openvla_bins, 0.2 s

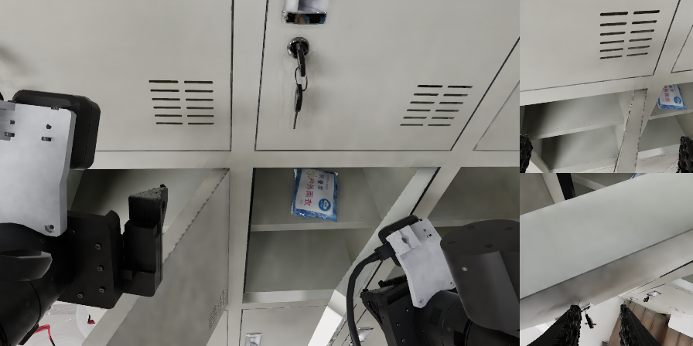R 141 146 435, -34 6 94, 89 -31 34, 27. L -128 16 301, 11 -39 91, 99 14 -6, 93. Camera 767, 7 -68 -73

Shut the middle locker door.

122 121 135 133 132 136 75 115 127 124 128 126 126 255
